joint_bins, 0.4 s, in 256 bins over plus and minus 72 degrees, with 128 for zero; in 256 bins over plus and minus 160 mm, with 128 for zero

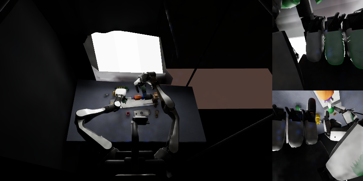R joints 3 -110 132 18 -64 -85, 518 -35 166, -67 16 -72, -70 -46 55, 92, tips 25 134 70, 27 14 79, 19 75 5, 35 73 -7, 50 72 -24. L joints 27 -68 61 96 45 -54, 507 117 83, 20 -64 -74, 98 16 13, 22, tips 39 -102 65, 38 -54 68, 19 -76 8, 34 -74 -5, 46 -74 -24. Camera -182 24 1294, 54 -1 -84, 0 -100 1

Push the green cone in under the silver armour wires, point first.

128 128 128 128 128 128 254 128 128 128 128 128 128 128 128 128 128 128 128 128 128 128 127 126 129 126 130 130 0 128 128 128 128 128 128 128 128 128 128 128 128 128 128 128
